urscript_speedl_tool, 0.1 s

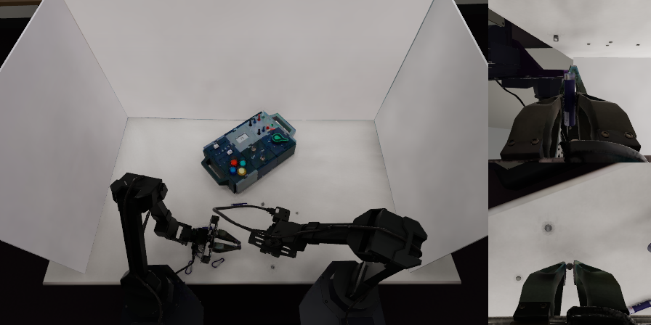R 62 1001 258, -10 99 3, -94 -10 32, 7. L -45 972 268, 95 26 -15, 15 2 99, 12. Camera 1078, -2 86 51, 100 2 0

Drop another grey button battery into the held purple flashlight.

speedl(in_tool([0.023, 0.175, -0.135, 0.01, 0.07, -0.55]), a=5) # right
rq_move(240) # right
speedl(in_tool([0.000, 0.000, 0.000, 0.00, 0.00, 0.00]), a=5) # left
rq_move(255) # left
